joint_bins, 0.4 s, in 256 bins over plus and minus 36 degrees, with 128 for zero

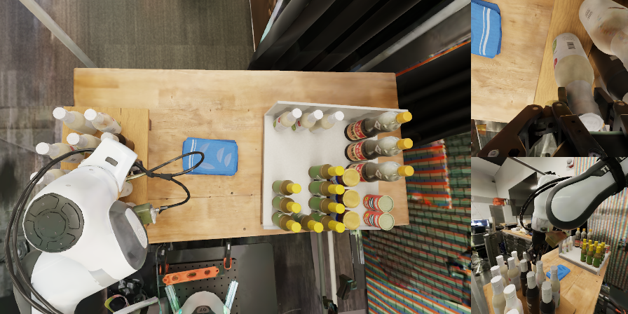R joints 22 -13 1 -136 -4 139 14, 493 198 241, 25 5 -97, -19 98 0, 29. Camera 452 7 912, 8 -14 -99, -2 -99 14

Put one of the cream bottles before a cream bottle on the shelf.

117 128 118 127 124 130 130 1
